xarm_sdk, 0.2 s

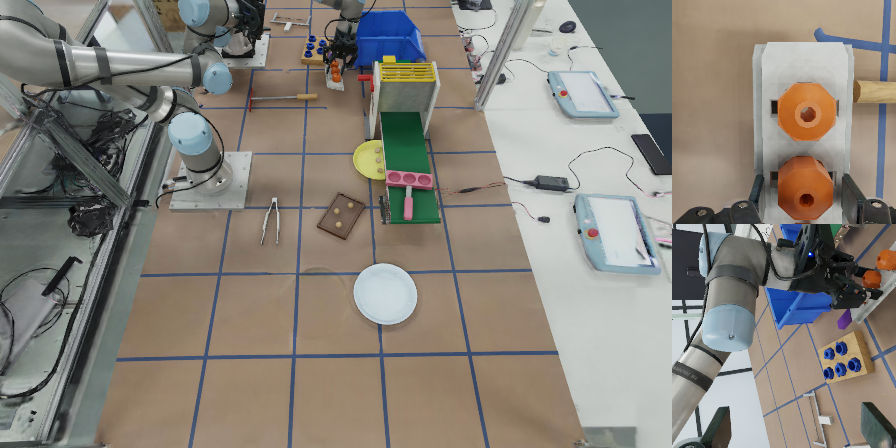R 227 21 365, 52 73 -44, -25 -36 -90, 88. L 431 125 69, -26 -12 -96, -96 -4 27, 54. Camera 427 -1124 998, 0 50 -87, 100 -1 -1
right.set_servo_cartesian([227.2, 21.4, 365.3, -116.0, -0.1, -35.2])
right.set_gripper_position(848)
left.set_servo_cartesian([430.8, 125.1, 69.0, 164.2, -6.2, -85.8])
left.set_gripper_position(527)

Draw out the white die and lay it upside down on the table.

right.set_servo_cartesian([227.0, 21.3, 365.1, -116.0, -0.1, -35.2])
right.set_gripper_position(850)
left.set_servo_cartesian([426.4, 123.1, 31.5, 175.3, -2.2, -91.4])
left.set_gripper_position(142)
